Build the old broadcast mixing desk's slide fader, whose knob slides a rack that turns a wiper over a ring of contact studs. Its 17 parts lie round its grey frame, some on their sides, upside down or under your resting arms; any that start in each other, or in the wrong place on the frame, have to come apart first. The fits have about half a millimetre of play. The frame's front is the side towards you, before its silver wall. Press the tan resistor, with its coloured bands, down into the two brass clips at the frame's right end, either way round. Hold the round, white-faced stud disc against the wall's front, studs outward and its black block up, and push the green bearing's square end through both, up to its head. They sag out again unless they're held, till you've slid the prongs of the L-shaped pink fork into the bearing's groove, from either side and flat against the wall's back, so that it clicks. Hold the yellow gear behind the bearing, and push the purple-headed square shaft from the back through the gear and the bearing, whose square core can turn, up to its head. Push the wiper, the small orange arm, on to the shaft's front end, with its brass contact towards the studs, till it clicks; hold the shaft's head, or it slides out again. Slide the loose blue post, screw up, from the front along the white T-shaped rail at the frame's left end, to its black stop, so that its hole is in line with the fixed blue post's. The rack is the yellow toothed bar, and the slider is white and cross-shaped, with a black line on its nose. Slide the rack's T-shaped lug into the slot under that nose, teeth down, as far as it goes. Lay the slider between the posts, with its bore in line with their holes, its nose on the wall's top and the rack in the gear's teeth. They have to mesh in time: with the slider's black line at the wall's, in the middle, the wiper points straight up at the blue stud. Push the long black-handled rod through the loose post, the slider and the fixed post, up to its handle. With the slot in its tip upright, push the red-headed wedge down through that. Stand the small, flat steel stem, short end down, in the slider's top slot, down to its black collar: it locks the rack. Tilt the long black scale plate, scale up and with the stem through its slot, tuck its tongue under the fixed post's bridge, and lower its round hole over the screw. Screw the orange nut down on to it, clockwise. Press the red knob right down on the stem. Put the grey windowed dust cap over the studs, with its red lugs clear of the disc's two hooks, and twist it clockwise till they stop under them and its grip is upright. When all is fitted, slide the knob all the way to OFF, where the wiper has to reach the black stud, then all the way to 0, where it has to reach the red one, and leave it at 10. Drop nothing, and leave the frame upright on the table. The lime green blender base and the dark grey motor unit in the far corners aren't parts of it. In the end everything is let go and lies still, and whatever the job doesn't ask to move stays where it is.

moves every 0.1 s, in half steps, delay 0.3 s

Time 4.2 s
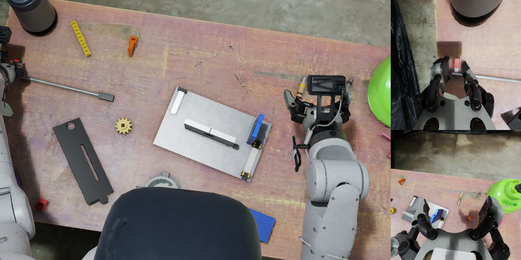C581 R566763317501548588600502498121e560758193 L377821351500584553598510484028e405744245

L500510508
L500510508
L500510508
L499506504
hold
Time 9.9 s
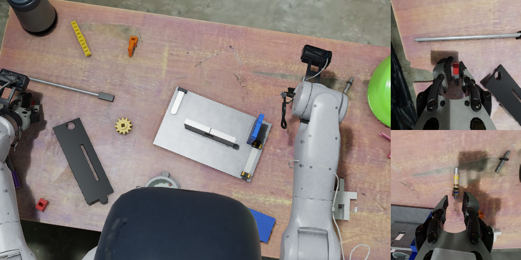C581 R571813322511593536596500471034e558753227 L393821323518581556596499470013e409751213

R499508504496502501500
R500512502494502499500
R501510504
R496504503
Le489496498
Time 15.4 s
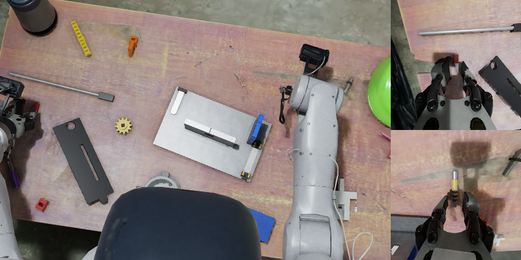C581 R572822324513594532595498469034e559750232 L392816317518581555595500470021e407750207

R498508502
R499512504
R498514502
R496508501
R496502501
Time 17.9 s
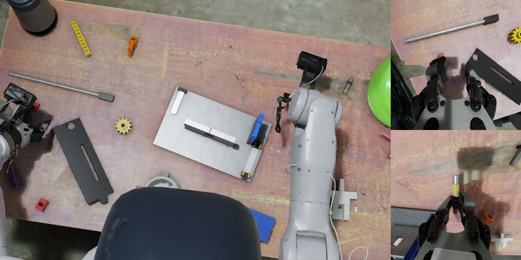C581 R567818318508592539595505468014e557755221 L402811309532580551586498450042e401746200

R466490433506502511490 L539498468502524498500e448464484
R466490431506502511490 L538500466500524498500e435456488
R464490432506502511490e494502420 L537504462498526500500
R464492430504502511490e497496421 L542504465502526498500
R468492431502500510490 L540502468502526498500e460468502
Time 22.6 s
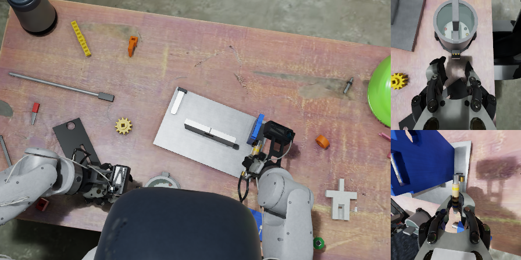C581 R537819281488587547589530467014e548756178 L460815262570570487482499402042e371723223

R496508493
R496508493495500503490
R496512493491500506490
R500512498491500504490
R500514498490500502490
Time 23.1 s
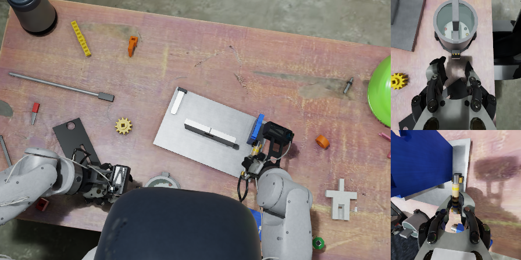C581 R537821280488588547589530467014e548756178 L460815262570570487482499402042e371723223

R500514498
R500514500
R500508500
R500506498
R500506498
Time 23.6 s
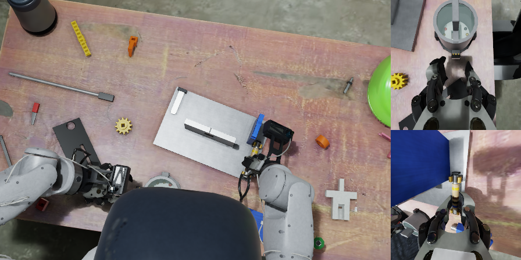C581 R537823280486590541589530465014e549757181 L460815262570570487482499402042e371723223

R500506498
R500506498
R500506498
R500506498
R500506498
R500506498
R500506498
R500506498
R500506498
R500506498
R500502500
R500500500
R500500500500500500514
R500502500500500500508
R500502500500500500505
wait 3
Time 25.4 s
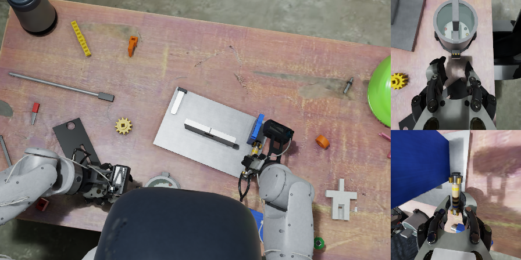C581 R537823280486590542589530465023e549757181 L460815262570570487482499402042e371723223

R501488494
R504474489
R507466484
R511466482
R509472486
R508478488e524496489
R504490491e521498494
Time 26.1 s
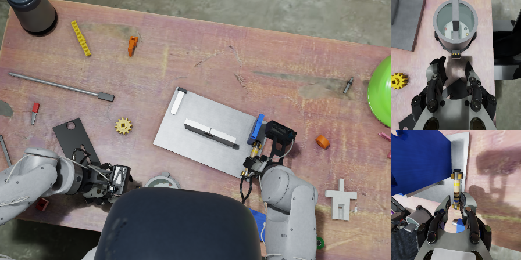C581 R537818278485590542588531465022e549756180 L460815262570570487482499402042e371723223

R501498494
R497502495
R497500496
R497500496
hold
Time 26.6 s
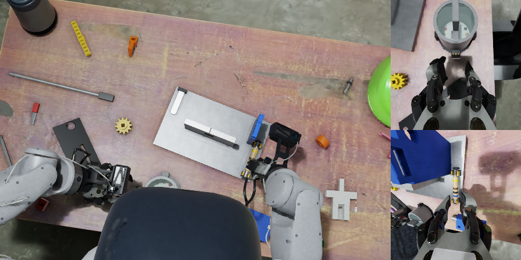C581 R539814277486590542589530465022e553756178 L460815262570570487482499402042e371723223

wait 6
R521502502500502498505
R541502502499502496505
R562502506499504494500
R573502510498506492500
R563502510501506494500e540498508
R563502508501504494500e546496507
R575504508498504490500
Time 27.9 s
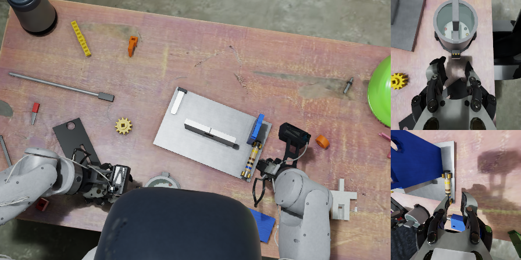C581 R547815277489591541589527463026e556756178 L460815262570570487482499402042e371723223

R580502511498506490500
R578500511498506492500
R577502509498504492500
R577502509500504492500e547490509
R577502509500506492500e549488509
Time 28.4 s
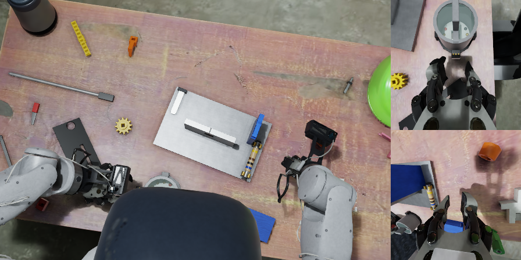C581 R566816279497592540588521458026e565755181 L460815262570570487482499402042e371723223

R583502508498506490500
R580500511498506492500
R578500511498506492500
R577500509498506492500
R577500509500506492500e539486513
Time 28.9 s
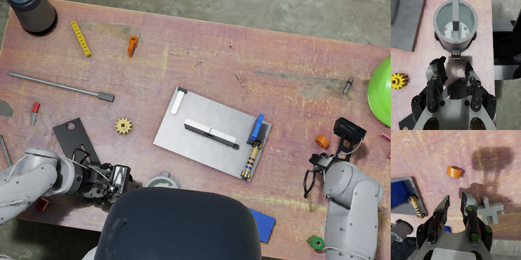C581 R583816280504592539588515455026e574753183 L460815262570570487482499402042e371723223

R577500509500506492500e541484512
R581500506498504492500
R577500509498504492500
R580498511500506492500
R578498511500506492500
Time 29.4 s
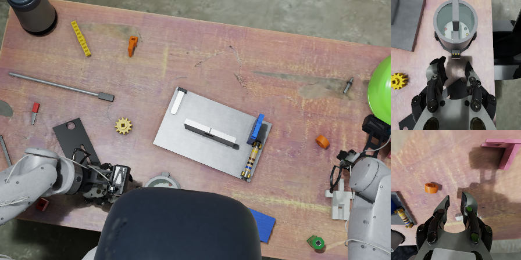C581 R603817281512592537587508451026e582750187 L460815262570570487482499402042e371723223

R571500508499506494500
R546498507
R538498507501504496500
R536498509501504496500
R536498507e520488510
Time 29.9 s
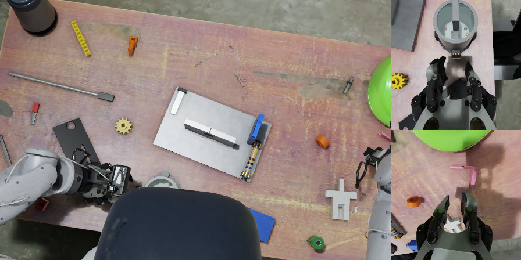C581 R620818283519592535585503447026e587748192 L460815262570570487482499402042e371723223

R530496506501502496500e520488506
R527498503
R515500503
R513500504
R515498505500502498500
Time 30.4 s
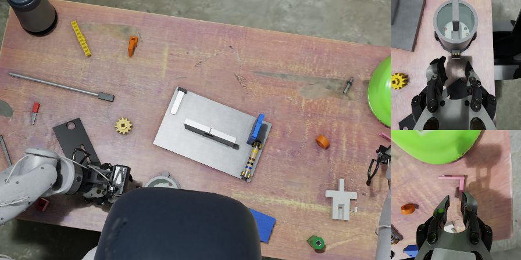C581 R627818284522591534584500446026e590747194 L460815262570570487482499402042e371723223

R517498505
R515498505
R511500504
R507498505
R503498504
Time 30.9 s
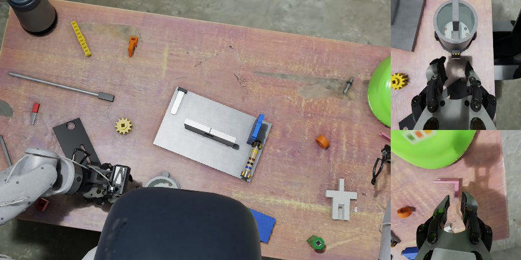C581 R631818284524591533583499445026e591746195 L460815262570570487482499402042e371723223

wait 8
R503514505
R504526509502502498500
R497522505
R495520503
R501520506
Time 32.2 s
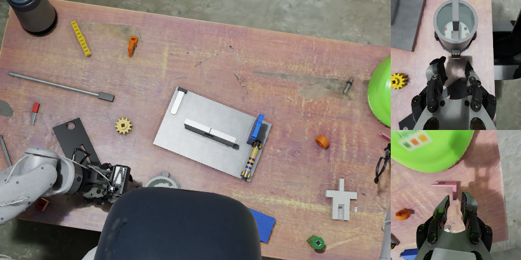C581 R633820285525590535583498444026e591746197 L460815262570570487482499402042e371723223

R499520506
R499516504
R499514504
R499516504
R497516505
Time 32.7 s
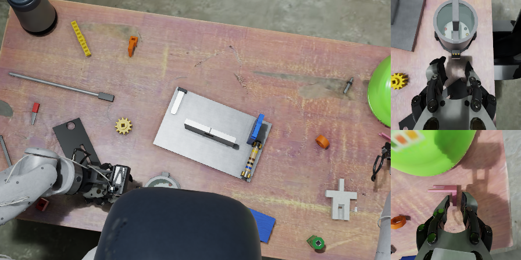C581 R633824287525590534583498444026e590747199 L460815262570570487482499402042e371723223

R496514503
R496508501
R496504501
R496502501498498500474
R496502501498498500474
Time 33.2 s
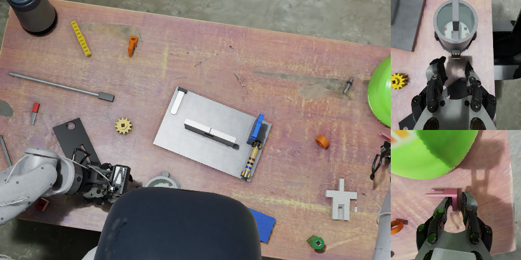C581 R634827287525591534583498444026e590747201 L460815262570570487482499402042e371723223

R498502500500500500487
R500502498500500500491
R498502498500500500491
R498502498500500500491
hold
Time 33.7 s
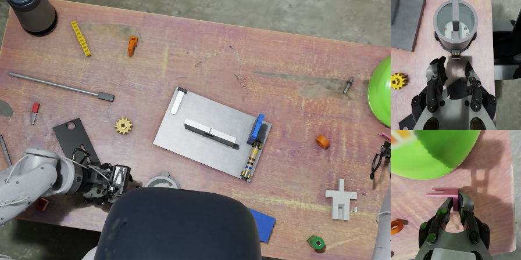C581 R633827288525591534583498445010e590747200 L460815262570570487482499402042e371723223

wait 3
R497480496
R495460497
R472460493500486500491
R446472484500474500491
R462490483498482500491
R462496483498482500491
R445492480500474500491
R445494480500476500491
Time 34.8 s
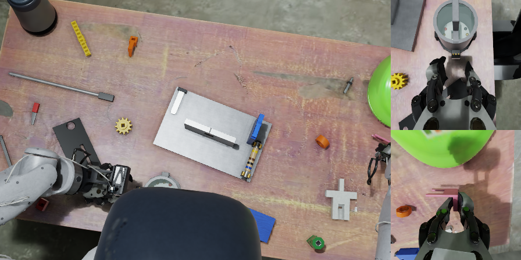C581 R626820286521591537588499453010e590746195 L460815262570570487482499402042e371723223

R445494478498476498491
R437492478498472498491
R445496480500476500491
R445496478500476500491
R437492478498472500491
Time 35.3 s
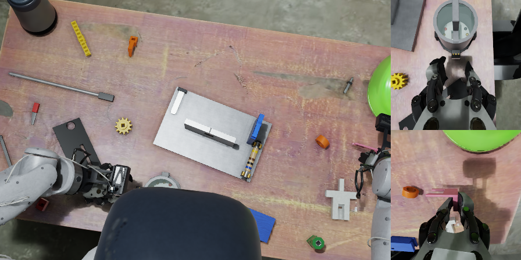C581 R612818282512591541597499475010e591745186 L460815262570570487482499402042e371723223

R443494481498476500491
R443496481500476500491
R435496478500470500491
R445498480498476500491
R447498480498476498491
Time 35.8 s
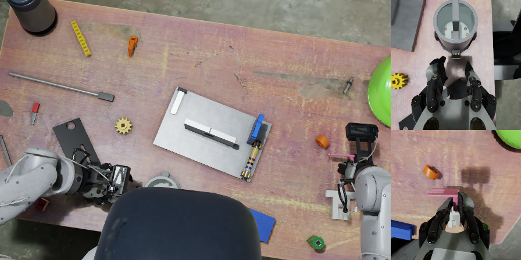C581 R599816278503591542600499494010e591743180 L460815262570570487482499402042e371723223

R437498478500470498491
R443500481500476500491
R443500481498476500491
R435498478500472500491
R443498481500476500491e496500491
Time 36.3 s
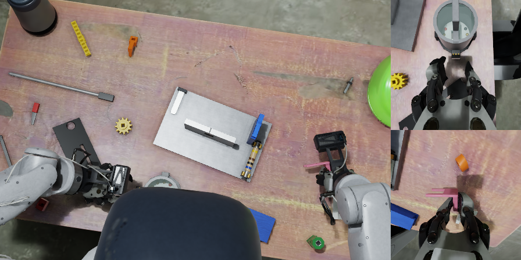C581 R584815274494590542598499518010e592741176 L460815262570570487482499402042e371723223

R445500478498476500491
R435498478498472500491
R441500481500476500491
R444498483500476500491
R435498478498470500491
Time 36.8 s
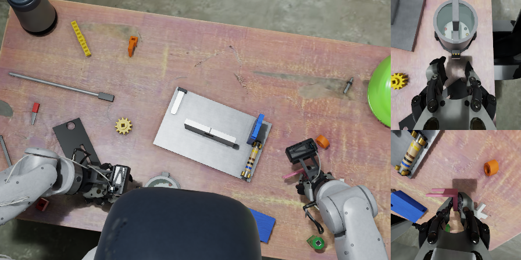C581 R568814269483591539591499542010e592740174 L460815262570570487482499402042e371723223

R444498483500476500491
R446498484500476500491
R435498480500470500491
R446496484500476500491
R444496485500476500491
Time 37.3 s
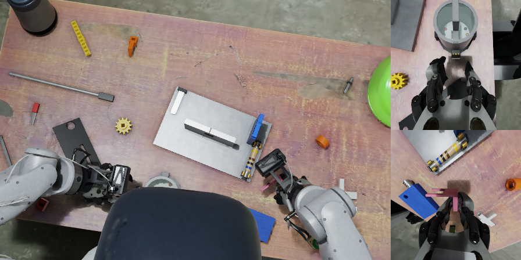C581 R554814265475591534579499561010e592740175 L460815262570570487482499402042e371723223

R435498482500472500491
R442498485500476502491
R442498487500476502491
R435500482500472500491
R442500485500478500491
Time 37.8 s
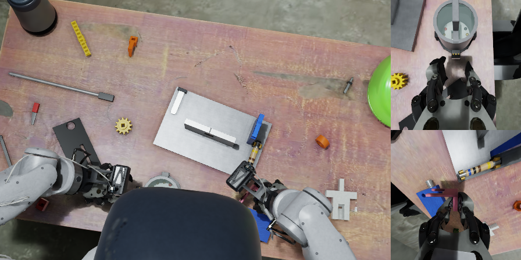C581 R540814261468591528565499576010e591742178 L460815262570570487482499402042e371723223

R442498485502476502491
R433498483502472502491
R442500485500476500491
R444506487500476500491
R442512485500474500491
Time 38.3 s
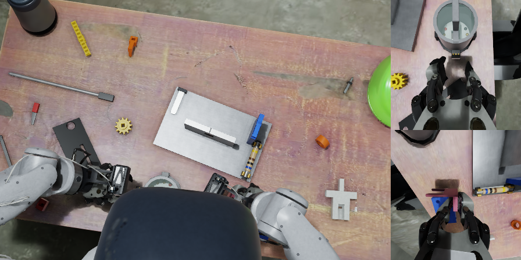C581 R524814256462590520544499590010e587746183 L460815262570570487482499402042e371723223

R444510485500478500491
R459516490500484500491
R470522492500488500491e494506524
R478522494500490500491e498504521
R485518495500492500491
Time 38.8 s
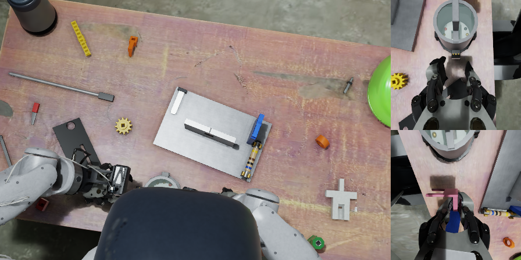C581 R511817253459590512525499597010e582750187 L460815262570570487482499402042e371723223

R487516496500494500491
R489510498
R491508498500496500491
R489510498500494500491
R489512498
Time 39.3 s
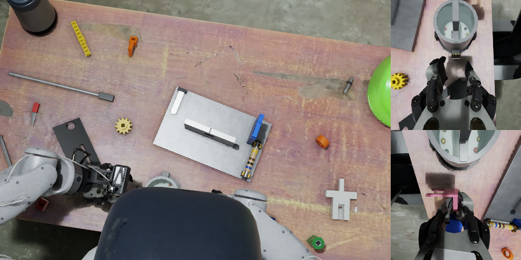C581 R507821252458590509520499598010e581752190 L460815262570570487482499402042e371723223

R489512498500496500491
R493508497
hold
hold
hold
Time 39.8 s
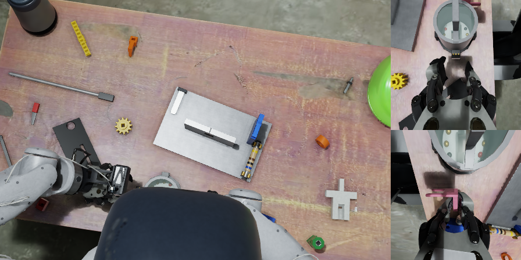C581 R504823251457590508517499599010e579752191 L460815262570570487482499402042e371723223

hold
R500506500
R500512500
R500512500
R500512500
R500514500
R502510500
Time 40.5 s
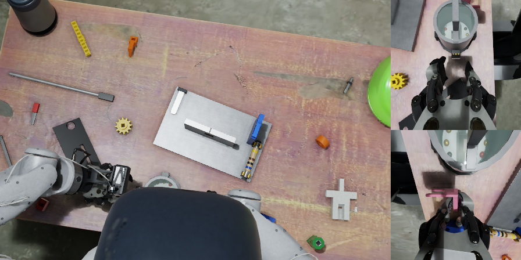C581 R504825251457590508516499599010e579752191 L460815262570570487482499402042e371723223

R500504500
hold
hold
hold
hold
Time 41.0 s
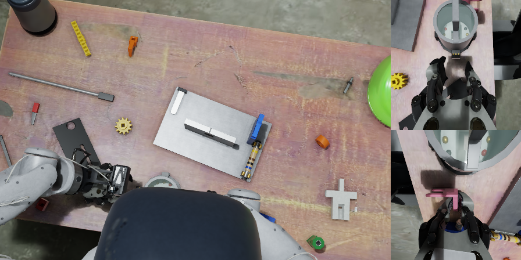C581 R504827252457590508516499599010e579753192 L460815262570570487482499402042e371723223

hold
R502500500500500500514
R502500500500500500508
R502500500500500500505
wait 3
R506488499
R510474498
R514464499
R516462499
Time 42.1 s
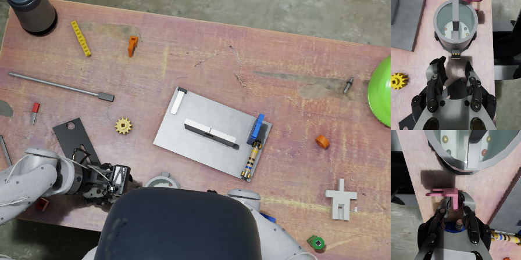C581 R504827252457590508516499599018e579752191 L460815262570570487482499402042e371723223

R512470500
R510478498
R506488499
R504496499e507496507
Re505498507
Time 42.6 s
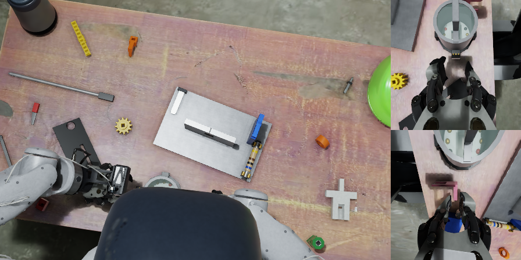C581 R507819251457590508516499599018e582751191 L460815262570570487482499402042e371723223

hold
hold
hold
R485488505500500502511
R471476510501500504511
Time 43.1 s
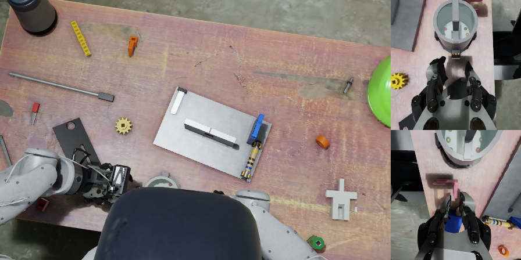C581 R508818251457590508516499599018e583751191 L460815262570570487482499402042e371723223

R451458518502500508507
R437450523502500512500
R424442529503500516500
R418442530503502514500e464516546
R436456525502502512500e476510545
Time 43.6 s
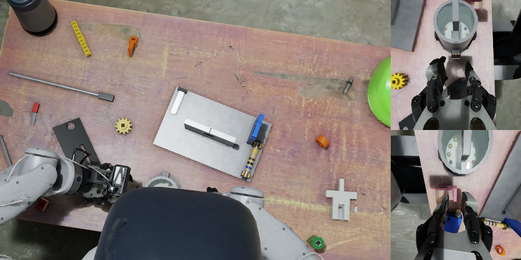C581 R501812253454589508516500599028e580752194 L460815262570570487482499402042e371723223

R460474516504498507500
R478486511
R479488506500500502500
R483490505501500504500e503498526
R487492505e512494528
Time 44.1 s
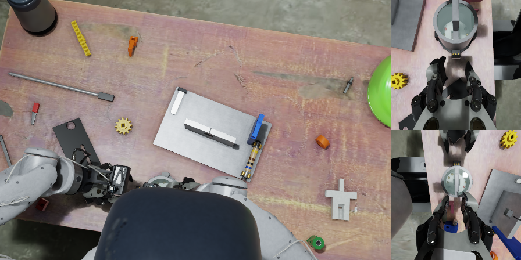C581 R486802259446584510517499599028e573755202 L460815262570570487482499402042e371723223

R495504507
R495512503
R492514502
R492510502e507496515
R496504501e509496515
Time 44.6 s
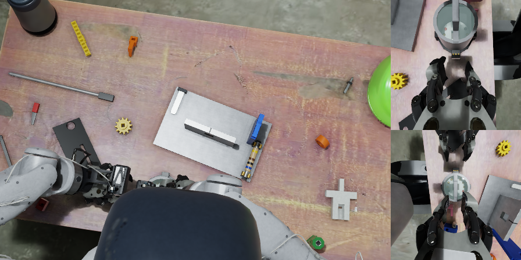C581 R483801260445583510517499599028e573755206 L460815262570570487482499402042e371723223

R502504502
R502502500
hold
hold
R494516501 L510510498
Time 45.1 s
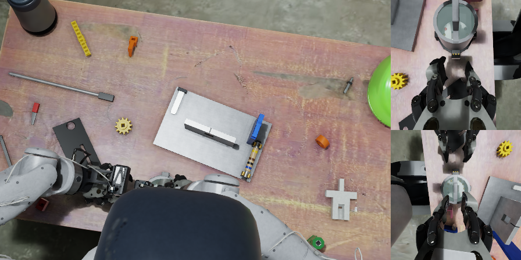C581 R482802260445583510517499599028e574755207 L460815262570570487482499402042e371723223

R488526502 L520520496502500498500
R487520498 L518516497
R487516498 L514514497
R488516500 L514514499e505504515
R490516500 L514512499e503502518
R490512500e501498506 L508510498
R492510500e504498507 L508508500
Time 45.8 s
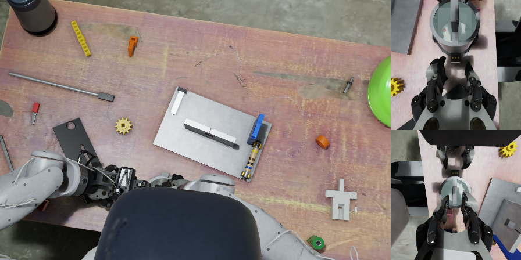C581 R480807260445583510517499599028e572755208 L463819261571569487482500402042e373726223

R494510501 L510508500
R494512501 L510510500
R492512502 L508510500
R494506501 L506506501e502500510
Le498496511
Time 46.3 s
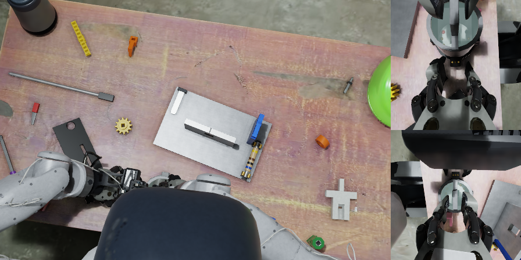C581 R478810260445583510517499599028e572755209 L466821261571569487482500402042e374727225

R496500501500500502472 L498500500500500500460
R498500500500500502472 L498500502500500500460
R500500498500500500485 L500500502500500500472
R502502500500502500490 L500500500500500500476
R502502500500502500490 L500500500500500500476
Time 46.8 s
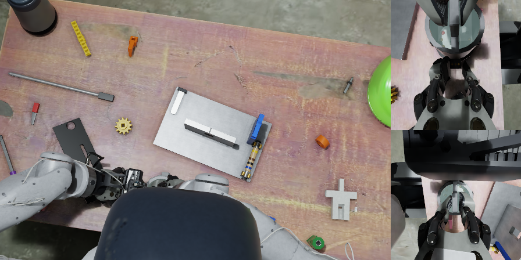C581 R477811261444582510517499599012e571755209 L467822261571569487482500402025e375728226

R502502500500500500490 L500500500500500500476
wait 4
R502502498500490500490
R502500498500480500490
R500500500500476498490
R500502500502474498490
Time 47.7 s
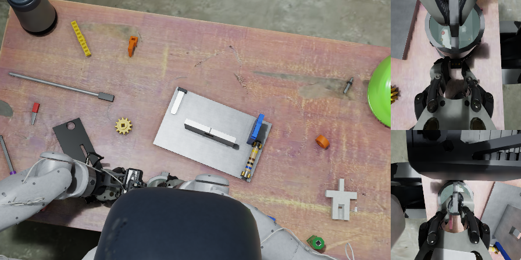C581 R477811260443582509514499599012e571755210 L467822261571569487482500402025e375728226

R500500500502474500490
R502500500500474500490
R500500502500474500490
R500502500502474498490
R500502502502478498490e510478551
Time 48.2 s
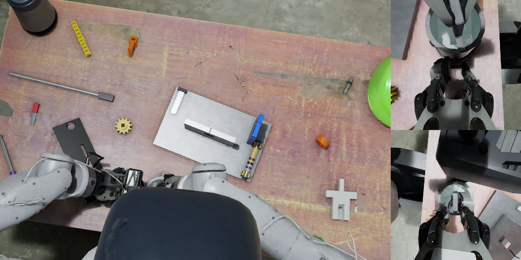C581 R477811260443582495490499599012e572753217 L467822260571569487482500402025e375728226

R500502502500482500490e515474556
R502500502502488500490
hold
hold
hold
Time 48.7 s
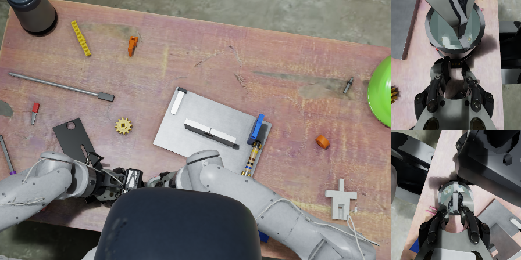C581 R476811260445582485472499596012e573750226 L467822260571569487482500402025e375728226

hold
R502490502
R502480502
R500472502
R500466502e518478529
R500466502e521474533
R505470505
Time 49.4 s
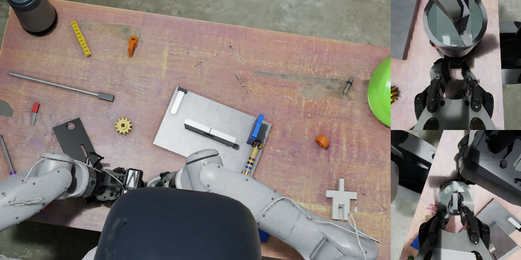C581 R477808259446583485472499596012e575748228 L467822261571569487482500402025e375728226

R500482502
R498492500
hold
hold
R498496498
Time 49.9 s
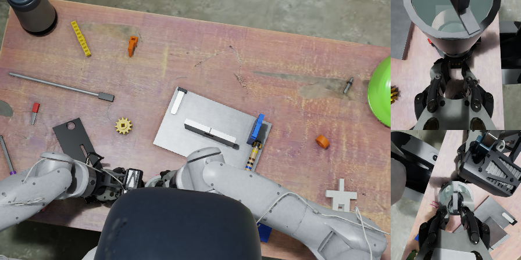C581 R478803260445582485472498596012e577745232 L467822261571569487482500402025e375728226

R496496499
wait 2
R516490501498504500490
R535480503498508500490
R559482509502512500490
R571486508502514500490
R566490503500512500490e561470478
